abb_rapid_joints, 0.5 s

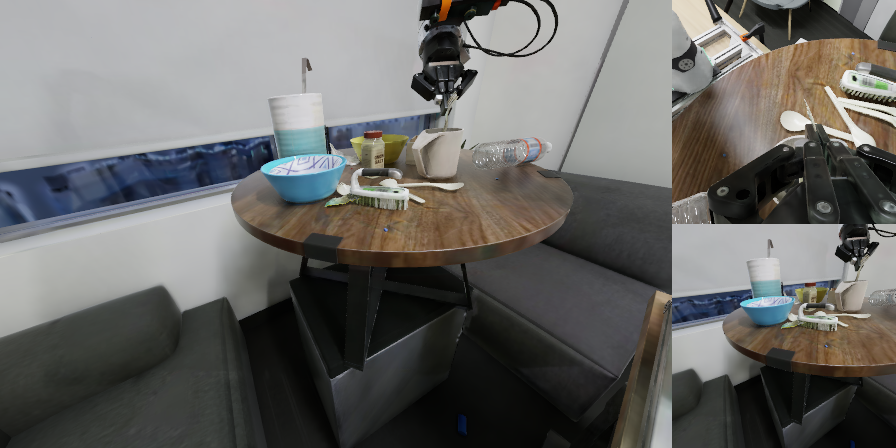R joints -10 15 -2 -89 24 66 33, 476 20 147, -52 49 -70, 67 74 2, 4. Camera 184 489 168, 74 -47 -47, -57 -82 -7
MoveAbsJ [-9.9,15.0,-1.7,-89.2,24.1,65.8,33.5], vmax, fine, tool0;
g_MoveTo 3.7;

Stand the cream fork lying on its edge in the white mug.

MoveAbsJ [-9.8,15.0,-1.9,-89.2,24.0,65.9,33.7], vmax, fine, tool0;
g_MoveTo 21.9;
